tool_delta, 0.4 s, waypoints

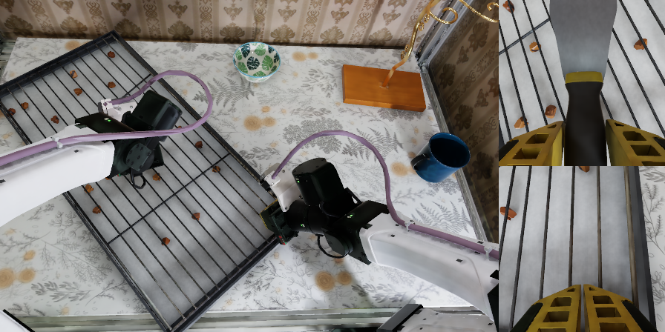R 86 680 263, -52 78 34, 71 18 68, 0. L -193 636 362, -29 83 48, 92 11 38, 30. Camera 727, 6 88 48, 100 -7 0

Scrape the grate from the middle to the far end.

R482503503498493502500 L485511513500510495470
